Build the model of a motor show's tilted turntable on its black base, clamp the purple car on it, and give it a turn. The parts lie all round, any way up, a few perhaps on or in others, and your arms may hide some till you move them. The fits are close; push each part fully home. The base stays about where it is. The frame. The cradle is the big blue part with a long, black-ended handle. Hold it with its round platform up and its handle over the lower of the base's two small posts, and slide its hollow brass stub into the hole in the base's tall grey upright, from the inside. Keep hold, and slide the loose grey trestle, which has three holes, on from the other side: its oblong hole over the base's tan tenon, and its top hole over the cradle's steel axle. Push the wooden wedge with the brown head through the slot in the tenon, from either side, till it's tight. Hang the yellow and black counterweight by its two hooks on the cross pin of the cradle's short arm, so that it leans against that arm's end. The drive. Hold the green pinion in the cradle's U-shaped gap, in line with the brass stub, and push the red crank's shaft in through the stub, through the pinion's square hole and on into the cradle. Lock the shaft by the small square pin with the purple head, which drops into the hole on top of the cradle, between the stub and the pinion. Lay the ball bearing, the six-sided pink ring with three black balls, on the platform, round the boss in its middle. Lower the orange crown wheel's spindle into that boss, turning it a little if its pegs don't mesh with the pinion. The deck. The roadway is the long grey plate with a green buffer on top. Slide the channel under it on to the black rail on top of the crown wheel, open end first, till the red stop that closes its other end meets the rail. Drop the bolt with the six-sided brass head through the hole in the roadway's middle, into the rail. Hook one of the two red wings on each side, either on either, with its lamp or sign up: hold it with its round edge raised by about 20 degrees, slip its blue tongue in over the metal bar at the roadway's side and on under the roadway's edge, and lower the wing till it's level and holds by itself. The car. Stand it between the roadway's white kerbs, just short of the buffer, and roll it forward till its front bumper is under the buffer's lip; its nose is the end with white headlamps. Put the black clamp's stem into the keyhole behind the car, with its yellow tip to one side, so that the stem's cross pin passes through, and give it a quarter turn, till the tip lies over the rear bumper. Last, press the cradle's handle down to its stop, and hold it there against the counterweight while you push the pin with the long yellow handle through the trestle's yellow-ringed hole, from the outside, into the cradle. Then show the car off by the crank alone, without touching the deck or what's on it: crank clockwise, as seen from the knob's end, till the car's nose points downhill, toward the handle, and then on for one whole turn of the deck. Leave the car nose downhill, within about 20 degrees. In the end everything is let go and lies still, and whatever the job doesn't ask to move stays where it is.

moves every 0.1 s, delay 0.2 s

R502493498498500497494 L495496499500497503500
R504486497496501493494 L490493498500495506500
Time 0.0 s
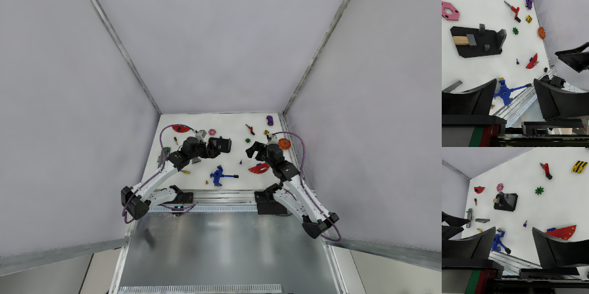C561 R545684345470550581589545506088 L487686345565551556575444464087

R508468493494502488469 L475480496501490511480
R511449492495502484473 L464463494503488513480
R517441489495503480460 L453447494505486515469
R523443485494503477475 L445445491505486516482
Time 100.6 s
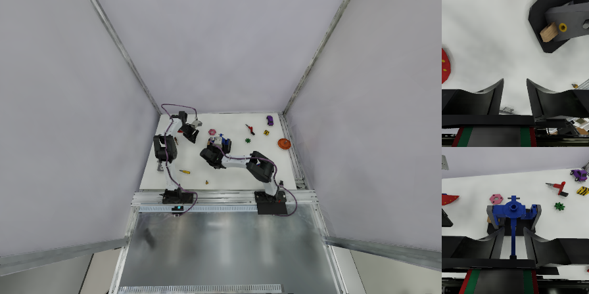C561 R492713372516530594599499483046 L440727390537593508569479430050

R499502500 L462492509501471509490
R499501500 L462492510502471509494
R499501500 L462492511503471510494
L463492511503471510500
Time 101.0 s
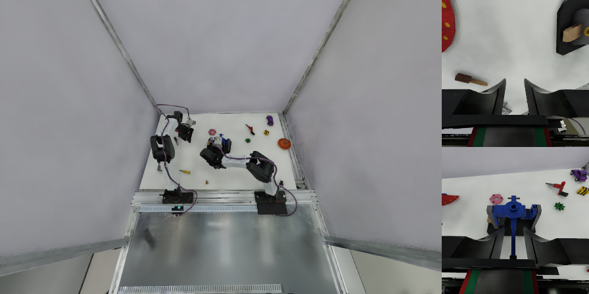C561 R492713372516530594599499483046 L430727390527596512587481455038

L463492511504470510500
L463493511504470510500
L463494511505470510500
L463493512505470510500
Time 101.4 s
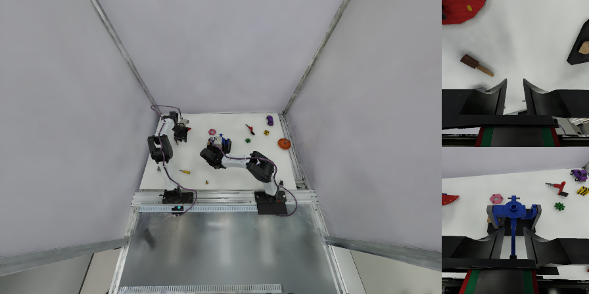C561 R492713372516530594599499483046 L422728391518597514596485476036

L465494512506470510500
L468494512506472509500
L473495512506477509500
L477494512506480508500
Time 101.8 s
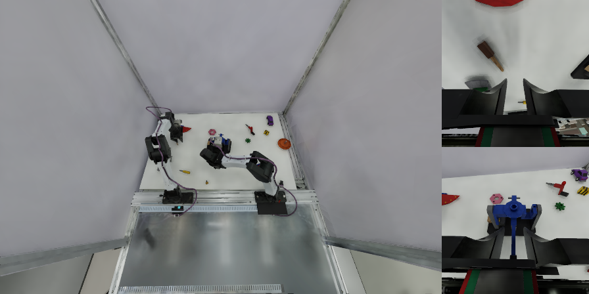C561 R492713372516530594599499483046 L414729391508598516600491503036

L479495512506482508500
L480496511506483508500
L480497510506484508500
L480499510506483508500
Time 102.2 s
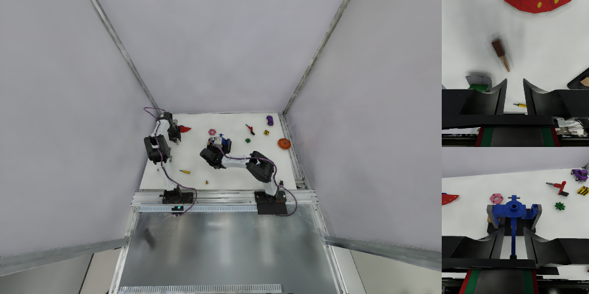C561 R492713372516530594599499483046 L409730392501598518598495521036

L481499510506482508500
L482498511506484508500
L484496511506488507500
L486494510506492506500
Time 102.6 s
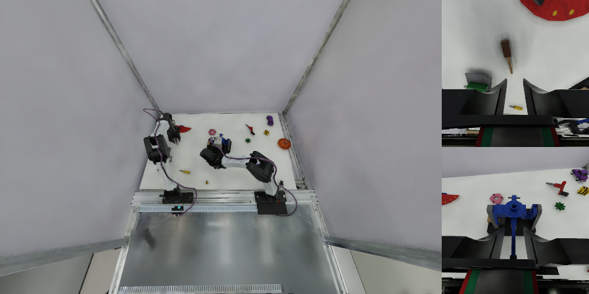C561 R492713372516530594599499483046 L408732392496598518595497533036

L488494509505495506500
L488494508505496506500
L488494508505497506500
L490494508504497505500
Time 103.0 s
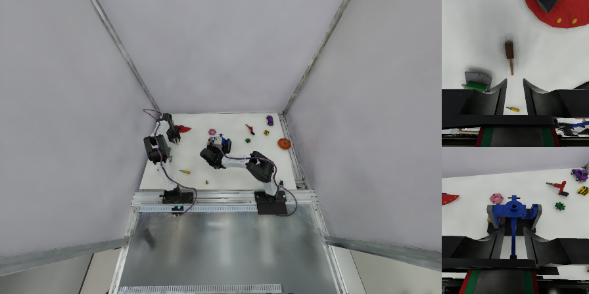C561 R492713372516530594599499483046 L407732393494598519592498538036

L492493506504498503500
L495493504503499502500
L498493503
L500495502
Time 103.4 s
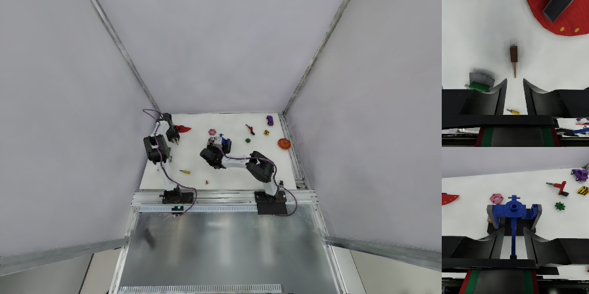C561 R492713372516530594599499483046 L404732394490597521591501540036

L502498501
hold
L502501500
L502501500
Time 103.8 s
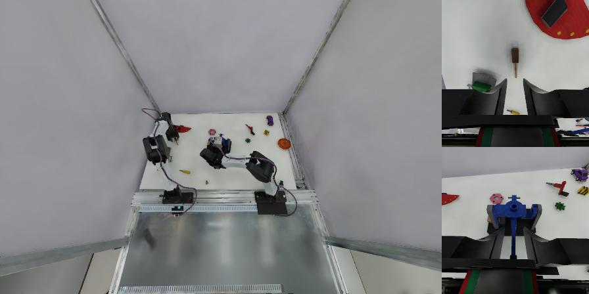C561 R492713372516530594599499483046 L403730395488597523591501541036

L502501500
L502501500
hold
L500508501
L499514503499498499500
L498519504
L499524504
L499524502
L499528501497499499500
L499530499496499499500
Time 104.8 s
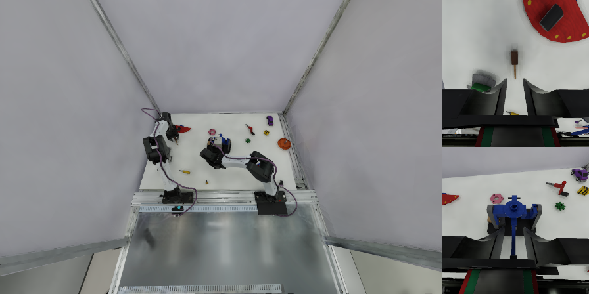C561 R492713372516530594599499483046 L403731396488596525591500542036

L500528498496499499500
L500529497495499499500
L499528497496499499500
L499528497496499499500
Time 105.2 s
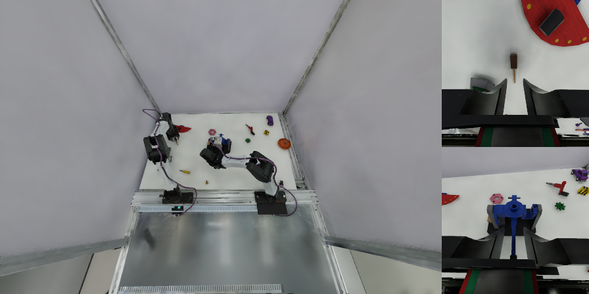C561 R492713372516530594599499483046 L403733398488596526591500542036

L499527497496499499500
L499526496496499499500
L499525496496499499500
L499525496495499499500
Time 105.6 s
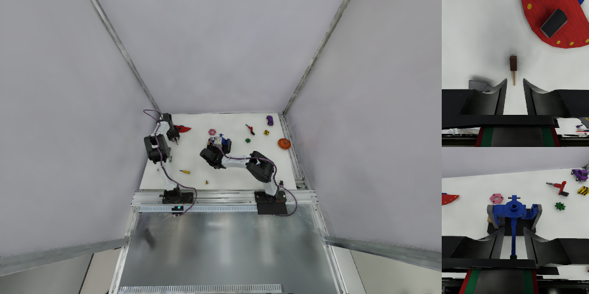C561 R492713372516530594599499483046 L403735398488596526591500542036

L499524496495499499500
L499523495495499499500
L499520496496499499485
L499518496497499499485
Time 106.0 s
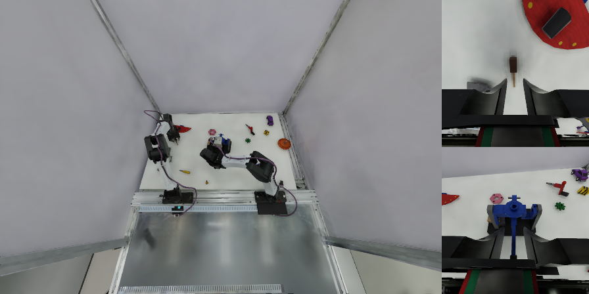C561 R492713372516530594599499483046 L403737398488596525591500542036

L499517496497499499489
L499516496497500499500
L499513496497500499500
L500507497
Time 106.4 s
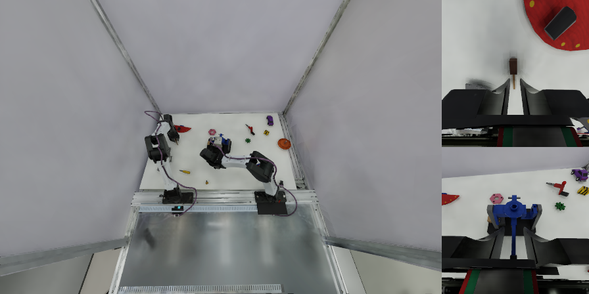C561 R492713372516530594599499483046 L403739398488596524590500543021

L501502499
L501500499500500500478
L501500499500500500478
L500500499499500500487
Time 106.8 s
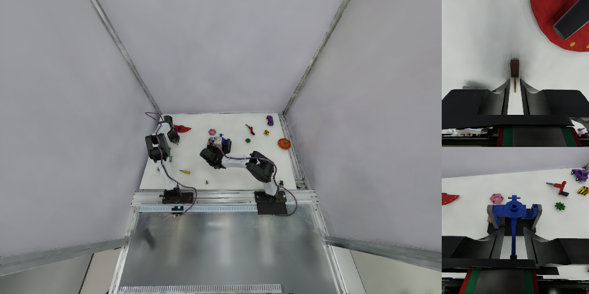C561 R492713372516530594599499483046 L402741397489597522590501543017

L500500498
L500500498
L500500498
L500500498
L500500498
L500500498
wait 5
R508491501 L500490499
R516482502498500500500 L500480501
